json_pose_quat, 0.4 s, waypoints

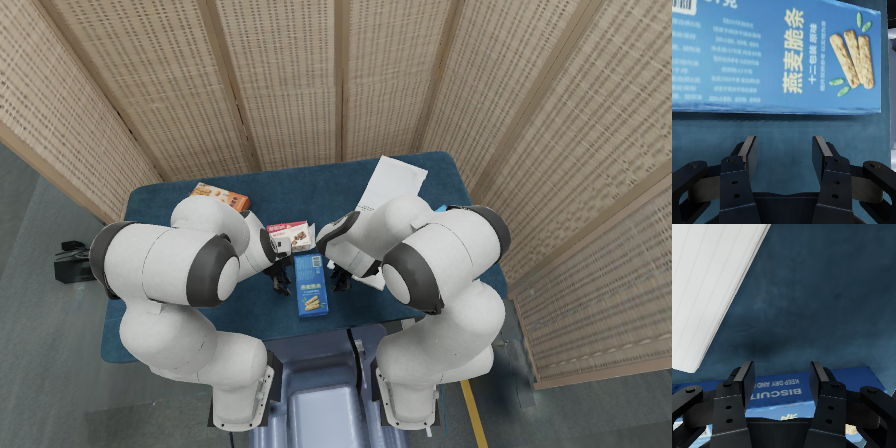R 285 -34 41, -19 39 -90, -98 -13 15, 42. L 267 132 45, -29 -32 -90, -93 -12 35, 42. Camera -118 -22 1135, 50 -1 -87, -1 -100 1
{"right": {"position": [0.285, -0.034, 0.041], "rotation": [0.083, -0.723, 0.655, 0.204], "gripper": 0.042}, "left": {"position": [0.267, 0.132, 0.045], "rotation": [0.222, 0.750, -0.623, -0.011], "gripper": 0.042}}

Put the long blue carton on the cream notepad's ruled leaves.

{"right": {"position": [0.291, -0.013, 0.027], "rotation": [0.085, -0.724, 0.654, 0.200], "gripper": 0.043}, "left": {"position": [0.277, 0.114, 0.031], "rotation": [0.220, 0.750, -0.623, -0.007], "gripper": 0.043}}
